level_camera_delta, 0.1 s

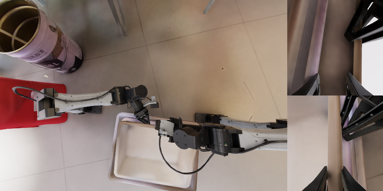R 64 496 -113, -66 75 -8, 12 21 97, 19. L 0 521 -86, 50 27 -83, 8 -96 -26, 36. Camera 715, -4 99 11, 100 4 0

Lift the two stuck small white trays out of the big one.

R495497500498499501514 L500504501500500501515
